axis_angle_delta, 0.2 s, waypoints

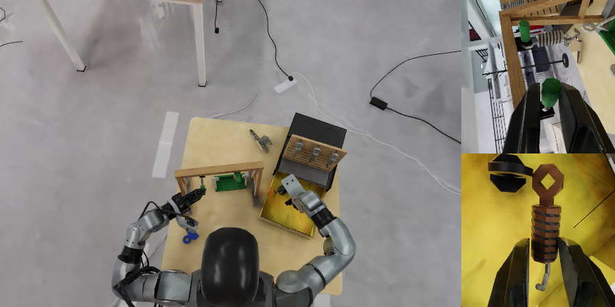R 317 -223 53, 35 -10 -93, 50 -82 28, 21. L 269 107 207, 63 -75 -22, -3 26 -97, 14. Camera 9 22 1073, 42 1 -91, 7 -100 2

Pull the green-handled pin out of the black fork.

right position: 0.5 -1.2 -0.2; rotation: -0.59 -0.28 -0.76 2.6; gripper: 0.0
left position: 0.0 0.0 0.0; rotation: -0.63 0.17 0.76 0.1; gripper: 0.0
